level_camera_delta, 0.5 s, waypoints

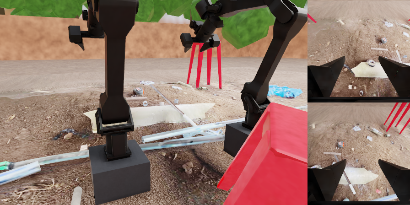R 193 4 989, -26 63 73, 94 -1 34, 81. L -230 -5 812, -29 64 71, 93 1 37, 86. Camera 372, 0 26 97, 100 0 0

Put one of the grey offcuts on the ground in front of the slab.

R391564483482512493487 L500500500500500500501
